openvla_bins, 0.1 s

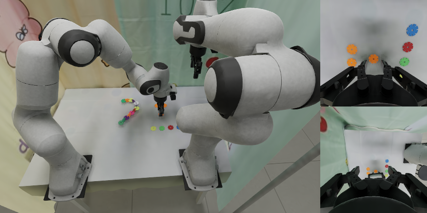R 171 -177 912, -1 68 74, 4 74 -68, 85. L 0 28 1097, -1 68 74, 15 73 -67, 42. Camera 863, 0 -67 -74

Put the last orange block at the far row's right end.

128 128 128 128 128 128 255 128 128 128 128 128 128 127
